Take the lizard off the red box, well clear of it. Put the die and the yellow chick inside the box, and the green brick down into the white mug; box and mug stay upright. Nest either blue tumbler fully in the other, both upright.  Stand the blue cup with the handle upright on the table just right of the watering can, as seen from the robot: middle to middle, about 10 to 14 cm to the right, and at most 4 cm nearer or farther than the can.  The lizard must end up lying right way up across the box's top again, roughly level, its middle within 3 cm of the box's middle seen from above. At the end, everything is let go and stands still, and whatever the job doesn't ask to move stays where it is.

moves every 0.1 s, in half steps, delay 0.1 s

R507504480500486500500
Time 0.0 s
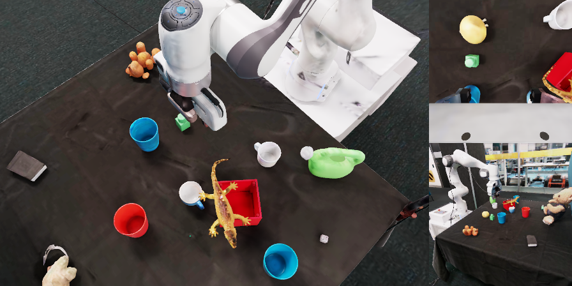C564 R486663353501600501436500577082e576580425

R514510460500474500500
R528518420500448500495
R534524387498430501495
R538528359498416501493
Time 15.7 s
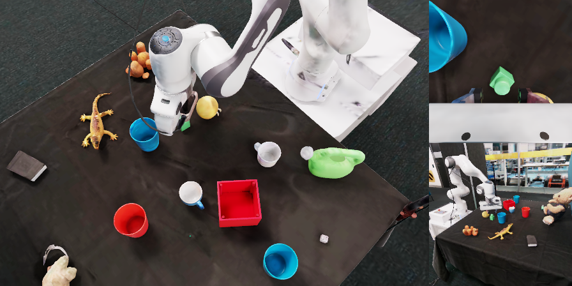C564 R475695370501600500470501405049e563583419

R502490504
R502494504
hold
hold
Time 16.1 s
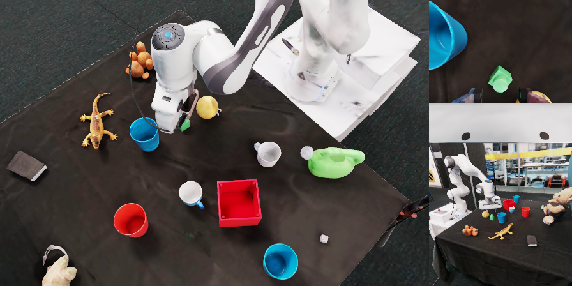C564 R476694371500600500470500405049e564583420

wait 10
R499516498
R498532496
R498544496
R498554496
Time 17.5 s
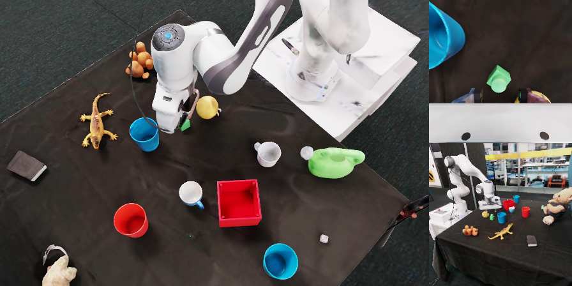C564 R476696372501600501470501405049e563583420

R496548495
R495540493
R495526493
R495514493
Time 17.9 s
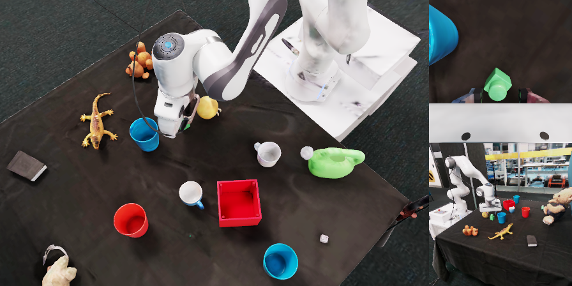C564 R476702372502600501470502405049e560584418

R495508493498502505495
R495504493498502505495
R496504495498502505490
R498506494498502505490
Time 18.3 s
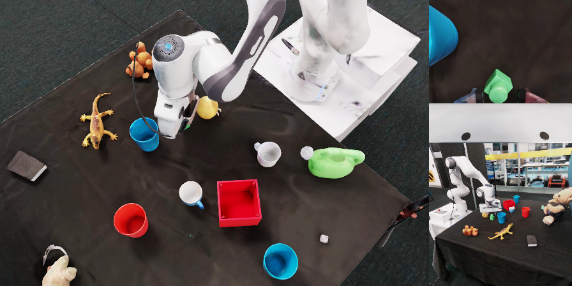C564 R476702371501600501470501405040e560584418

R498506496499502503490
R501506497499502503490
R501504497500502500490
R501502497500502500490
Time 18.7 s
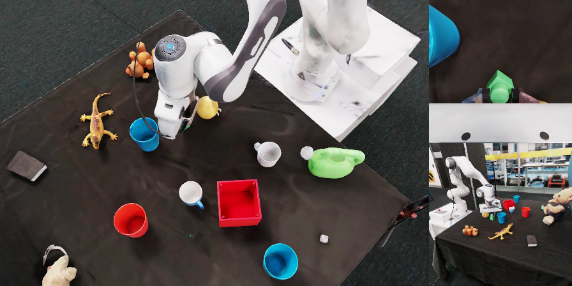C564 R476703371500600500470500404025e560584418

R499500498500502500490
R499500498500502500495
R499500498500502500495
R501478497500502500495
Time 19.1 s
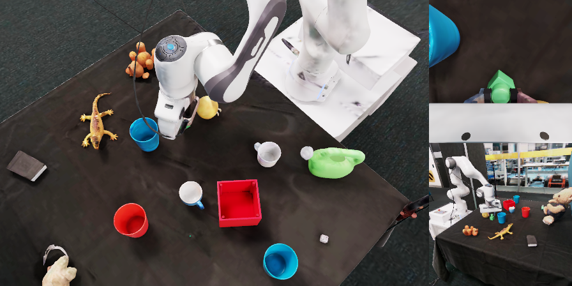C564 R476703371500600500470500405024e560584418

R501456497500500500505
R518416491
R535376486
R575362472
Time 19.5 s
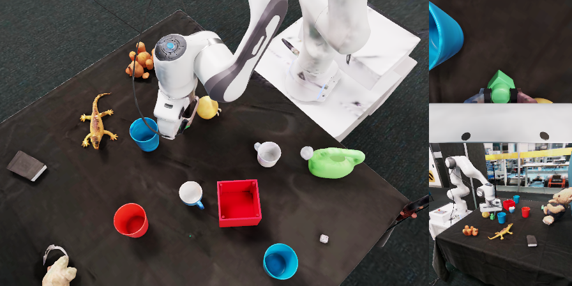C564 R477695369500600500470500405024e566583420

R609362460
R642396446
R665432444
R676466444
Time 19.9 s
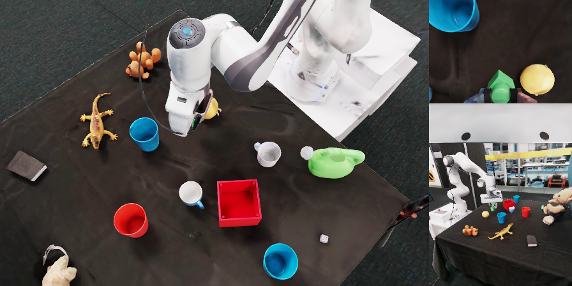C564 R491681360498600501470501405024e577580424

R676484445
R673492447
R669494448
R658502453
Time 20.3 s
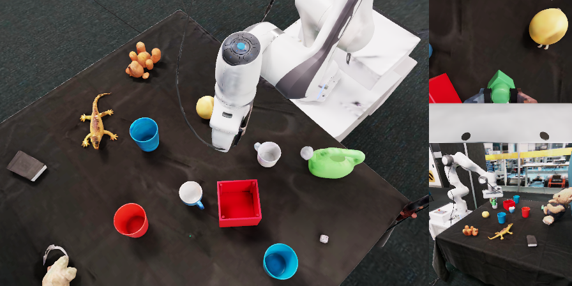C564 R516682350499600501470501404024e588580428

R650510454
R611516470
R575522482
R542518496495504498500
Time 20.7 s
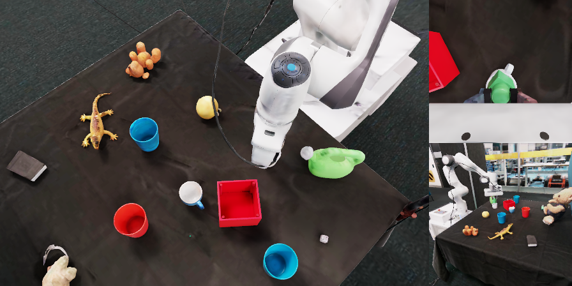C564 R534685342499600502471502404024e593580430

R524514501495504498500
R515506500496504495500
R514500498496502495500
R514496497496502495500
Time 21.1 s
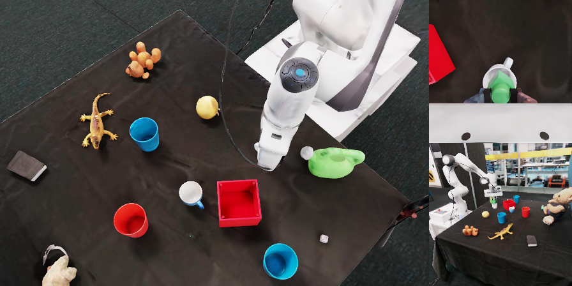C564 R536687343498600502470501405024e593580430

R513496495
R513496495
R513496495
R510496498
R504496500
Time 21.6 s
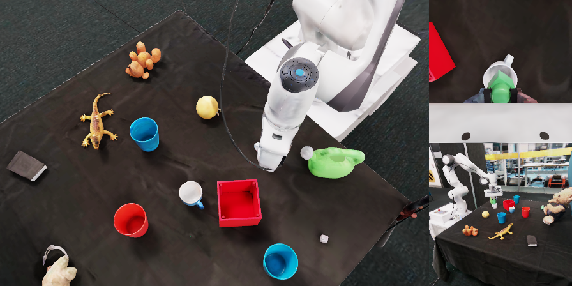C564 R537687342500600501469501405024e593580430

R499494503
R498494505
R496494506
R496494506
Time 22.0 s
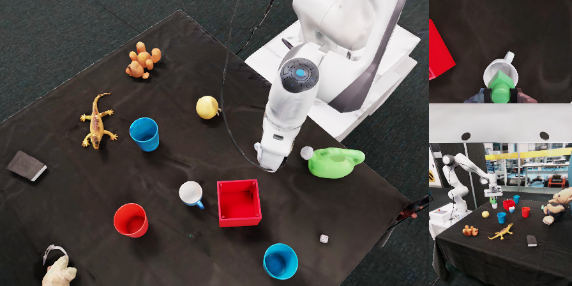C564 R538687342501600500469500405024e594580430

R496496506
R498498505
R500500504
hold
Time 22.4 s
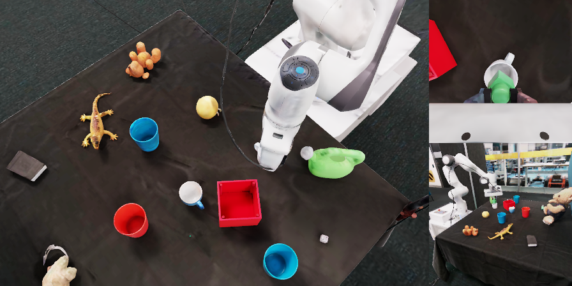C564 R537687342500600500469500405024e594580430

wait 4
R499518498
R496538495
R495556493
R494568491
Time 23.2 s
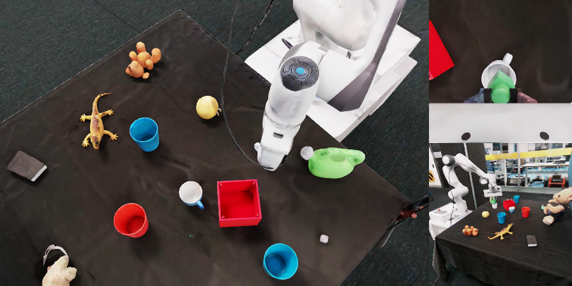C564 R537689343500600500469500405024e594580430

R495566487
R494558485
R493540483
R494528485
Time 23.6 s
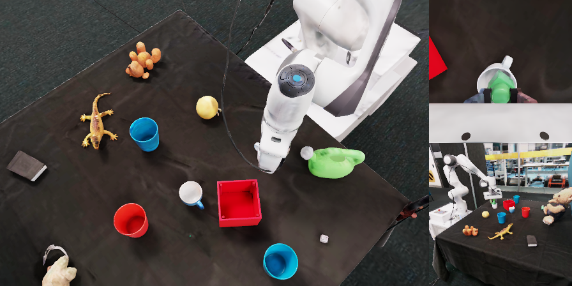C564 R538695344500600500469500405024e591580427

R494518485501500502514
R494514485501500502513
R494514485501500502507
R495514487
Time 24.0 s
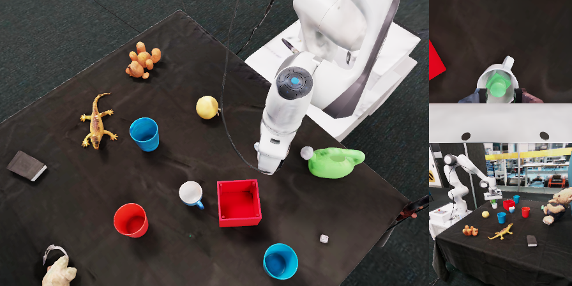C564 R537696343500600499469500405036e590580426

R495514487
R495512489
R499486492
R503458492
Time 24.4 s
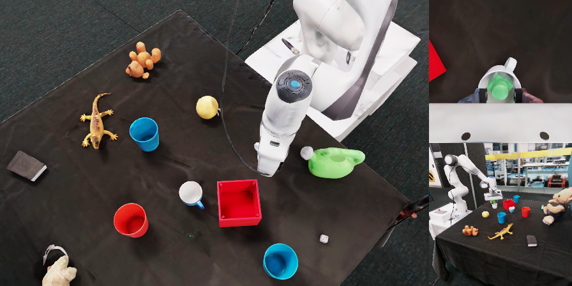C564 R537698343500600500470500405036e589580425

R515422474501502502500
R529394460504502505500
R555398428504502509500
R577414402505502513500
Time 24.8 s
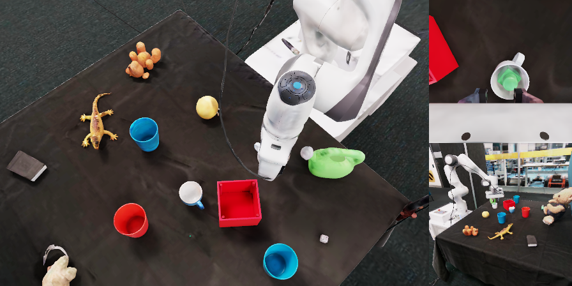C564 R538689335499600500469500405036e589580424

R591452385506502515500
R592486376508502514500
R587516369509502511500
R582534361509502507500
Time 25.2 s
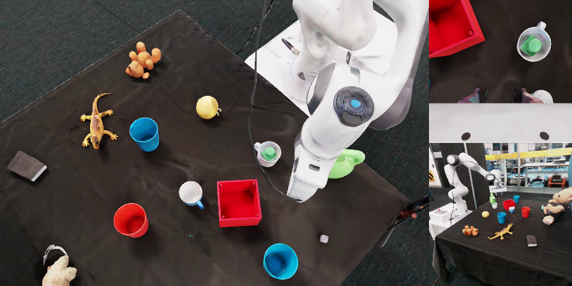C564 R554683315486599501469497405036e585582417

R576546359509504505505
R574552358510504504505
R568564369510504504500
R563572379510504504500
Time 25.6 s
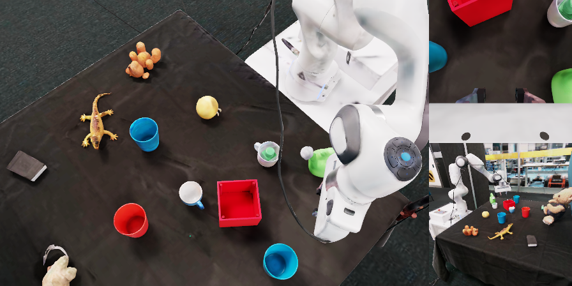C564 R563690298481598503469497405041e574586403

R544568413510504503500
R525560445508504503500
R508540471508502503500
R499520487507502506500
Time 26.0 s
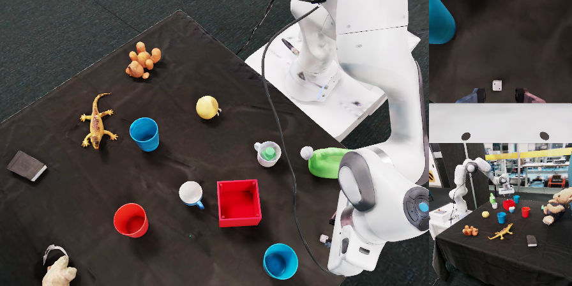C564 R570702286482598506468499405041e564595388

R497502497505502507500
R499490503503502507500
R500488504503500507500
R500488506505500507500
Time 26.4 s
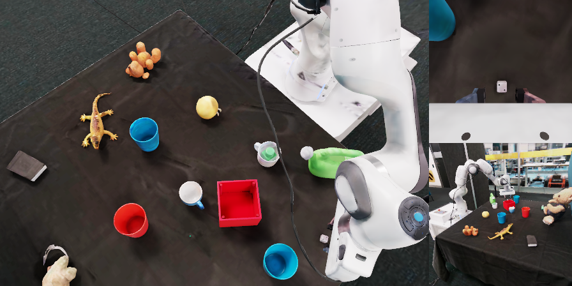C564 R570703285482598506467499406041e563596386

R499488507505500507500
R499488507505500507500
R498488505502500506500
R498490505
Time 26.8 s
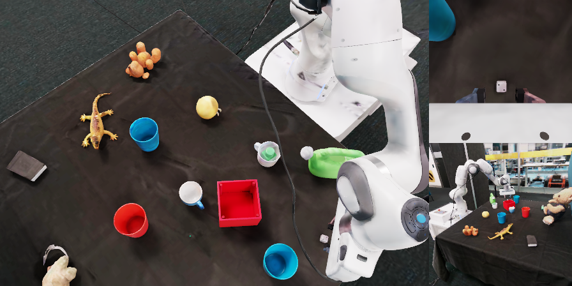C564 R570703285481598507467500405041e564596386

R498490505
R497492508
R498494505
R499496507
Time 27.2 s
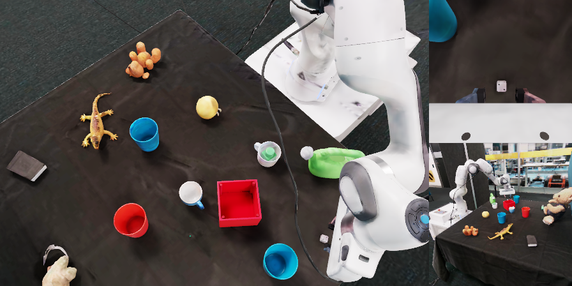C564 R569702285479598507467500406041e564596386

R500500506
R500504506
R500504506
R502504506
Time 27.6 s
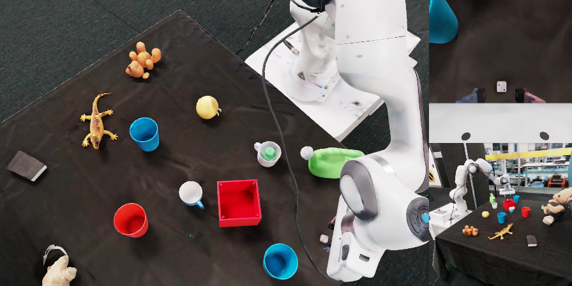C564 R569702286479598507467500406041e565596386

hold
hold
hold
hold
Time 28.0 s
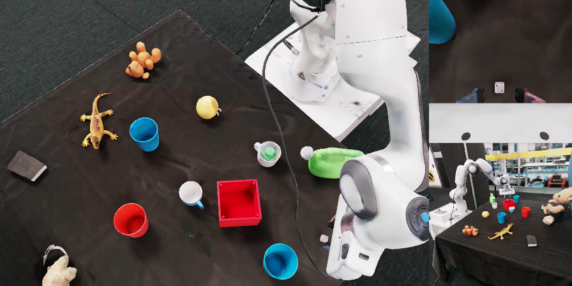C564 R569702286479597508467500405041e565596386

hold
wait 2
R499516498
R497532499
R497544499
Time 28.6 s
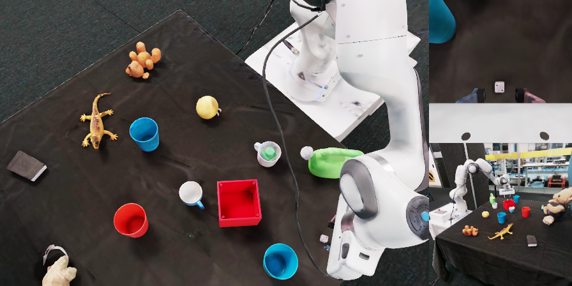C564 R569703287479598507467500406041e565596386

R498554496
R501552491
R502546488
R503534486
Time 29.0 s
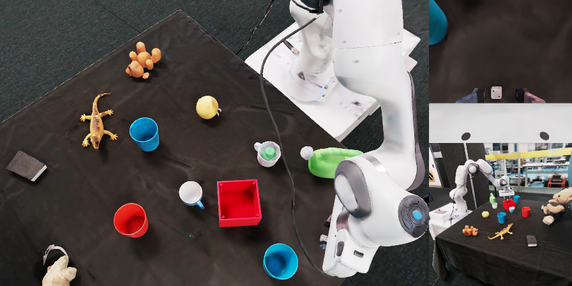C564 R569708288479597507467500406041e564596385

R503524486
R503518486502500499495
R503516486500500500495
R501516487500500500490
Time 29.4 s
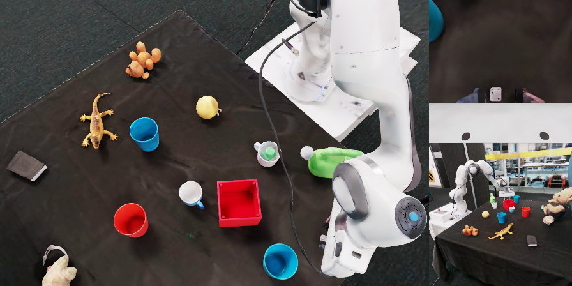C564 R569709288479597507467500406035e564597384

R501514487502498499490
R501510487501500497490
R499506487501500497490
R499502492500500500490
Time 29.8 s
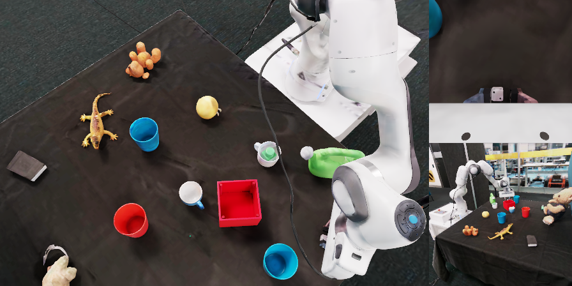C564 R569711286480598507467500406019e563599383

R498498496500500500490
R498496501501500502492
R500496504501500502493
R500496504503500501495
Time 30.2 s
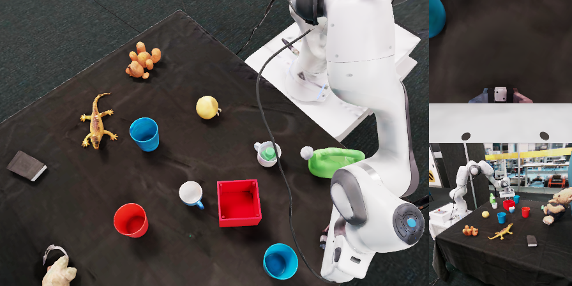C564 R569711286480598507467500406015e562599382

R500496504503500501495
R490474508502498499505
R485450510499496498500
R450422525498488494500
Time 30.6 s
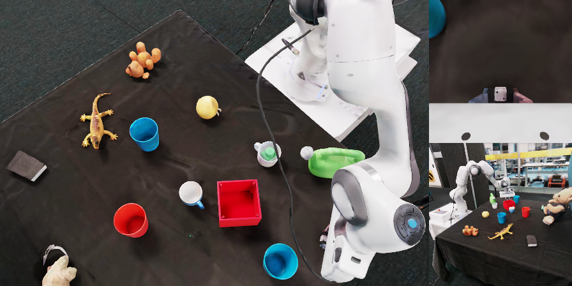C564 R568709285479598507467499405015e562598385

R419398544497480488500
R385392566498472484500
R364398585499468481500
R358414597496464480500
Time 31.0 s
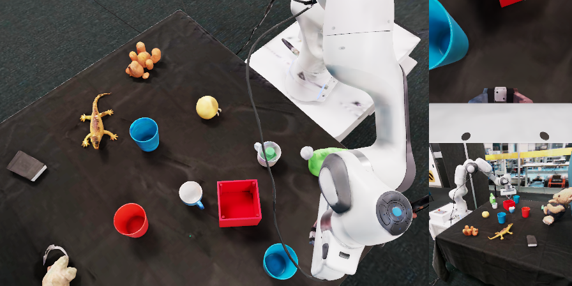C564 R550694290486599504480501402015e563592394

R361428598495464478500
R367444593494464479500
R371456587494464481500
R407482568494472485500
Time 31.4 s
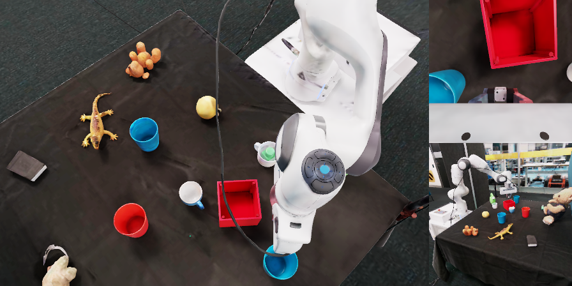C564 R530686300495600502496502400015e563587403

R439504551495480489500
R471516535496486491500
R491518525497490493500
R500512515495494493500
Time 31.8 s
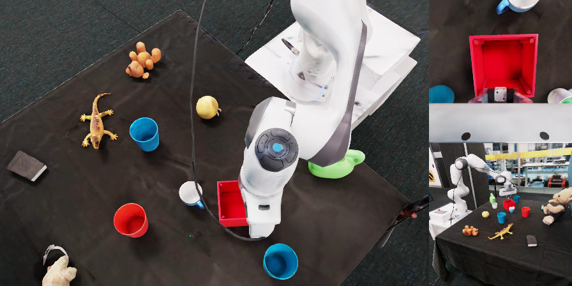C564 R521686306498600502504503400015e563587405

R500508511495496493500
R499506509493496494500
R499506509493496494500
R499506509493498494500
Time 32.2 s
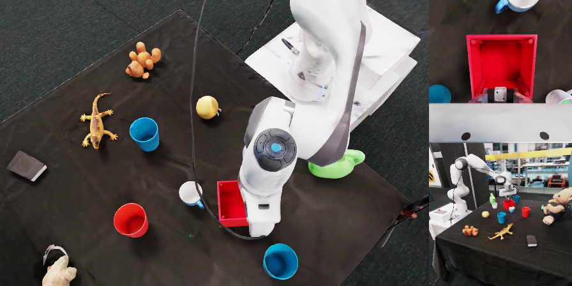C564 R521687306498600503505503400015e563587405

R499506509493498494500
R499504509
R501500508
R504496505
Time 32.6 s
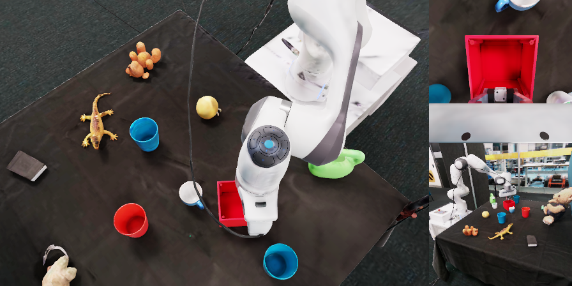C564 R520688307501600500506500400015e562586406

R505494502
R505492502
R505492502
R502494504
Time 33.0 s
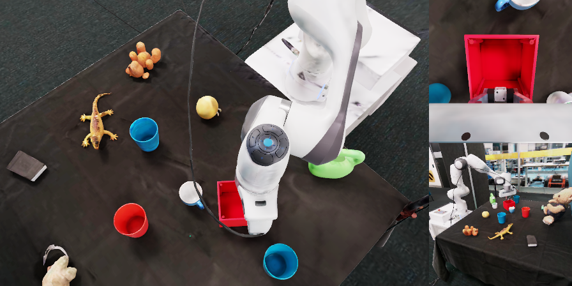C564 R521688307501600499506499400015e563586406

R501498502
hold
hold
hold
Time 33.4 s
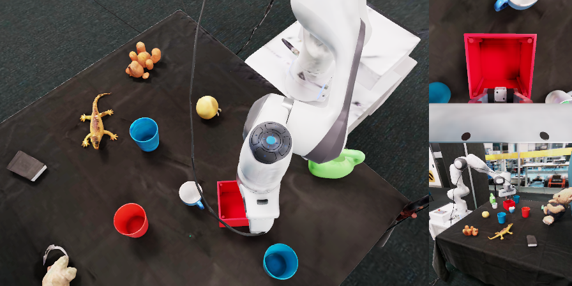C564 R521687307500600500506500400015e563586406

hold
R498520494
R498538490
R498558490
R495572489
R493576488
R491574489
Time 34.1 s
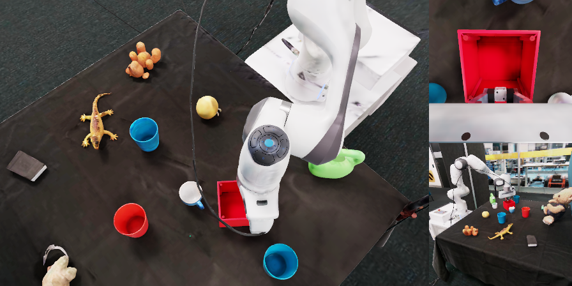C564 R522695308502600499507499400015e560587405

R490560487
R492548486
R494534485
R497522486502500506500
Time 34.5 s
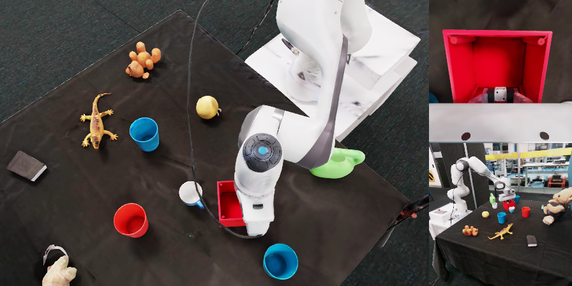C564 R521700308503600499507499400015e557589404

R497516486502500506514
R497514486502502506513
R497514486502502506507
R497514486502502506500
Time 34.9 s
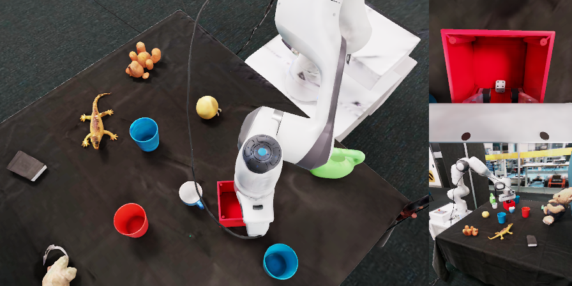C564 R521700308502600499507499400027e557589403

R497514486
R497512486
R497484493
R497456499
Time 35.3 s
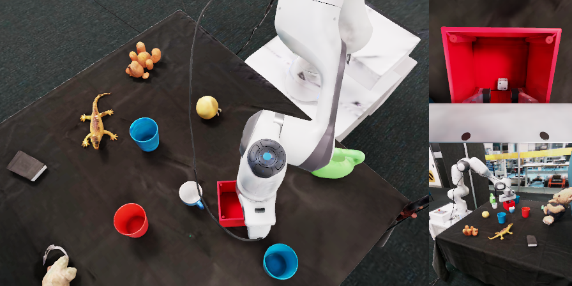C564 R521702307500600500507500400027e557590402

R495410504
R494372511
R454380525502508499519
R414400537501512497519
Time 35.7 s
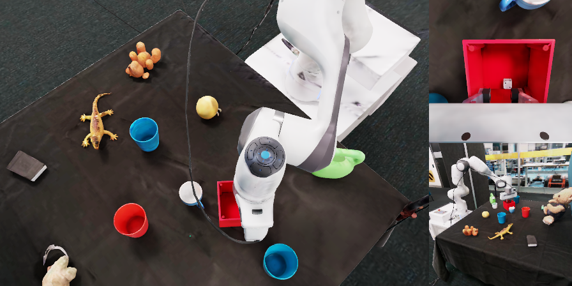C564 R516689305497600499503499400041e558589404

R374446547502518495527
R351484548501520493519
R351514541501520491524
R359532529500516489517
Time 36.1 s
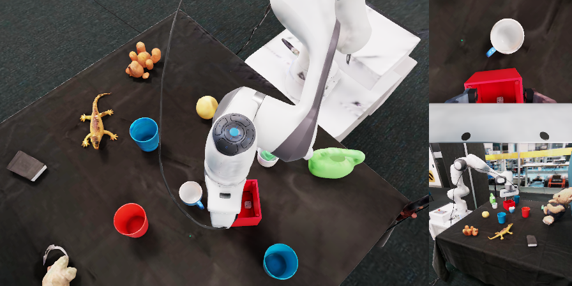C564 R494685312496600500489499401075e555589405

R403544516501508491509
R442546506501502493500
R476536499501498493500
R490522497
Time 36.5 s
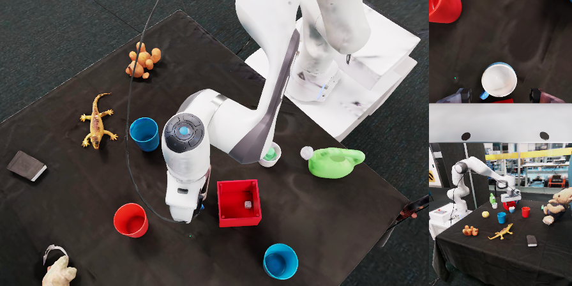C564 R484693314499600501484500401080e547593404

R496504500
R498494501
R498490501
R498490501
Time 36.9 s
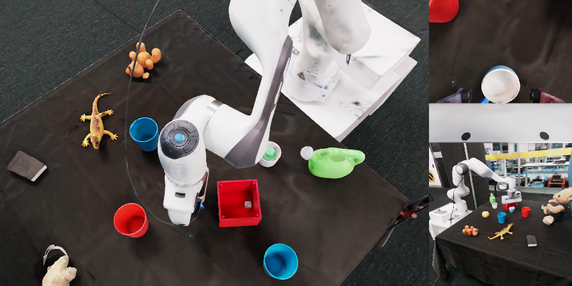C564 R484694313500600500484500401080e545595403

R499490503
R499490503
R499492503
R502492504
R502494504
R502494506
R502494506
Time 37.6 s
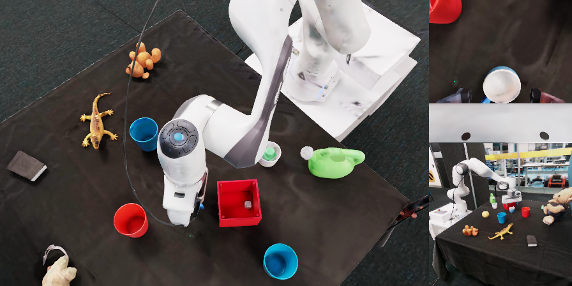C564 R484694313500600500486500401080e545595403

R502496506
R504496505
R504496505
R504498505
